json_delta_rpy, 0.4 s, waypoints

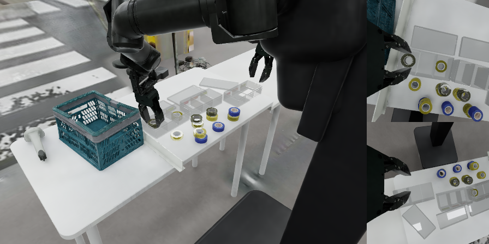R 315 -409 132, 5 20 -98, 97 -25 0, 59. L 471 117 46, 3 -17 -98, -98 -21 0, 54. Camera -291 667 709, 59 -56 -58, -69 -72 0

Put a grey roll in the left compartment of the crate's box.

{"right": {"position": {"x": 0.2, "y": -0.3, "z": 0.1}, "rotation": {"roll": 0.1, "pitch": 0.1, "yaw": 0.0}, "grip": 0.61}, "left": {"position": {"x": -1.5, "y": 0.0, "z": 0.0}, "grip": 0.69}}
